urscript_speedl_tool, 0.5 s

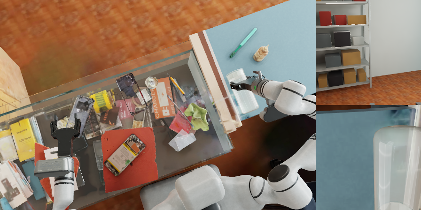R 306 1172 326, -18 91 38, -94 -4 -34, 60. L -309 1094 175, -10 26 96, 99 2 10, 62. Camera 1252, 0 98 20, 100 0 0

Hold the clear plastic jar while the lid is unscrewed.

speedl(in_tool([0.008, -0.001, 0.023, 0.00, 0.00, -0.01]), a=5) # right
rq_move(0) # right
speedl(in_tool([-0.003, 0.035, 0.001, -0.14, 0.10, 0.23]), a=5) # left
rq_move(0) # left
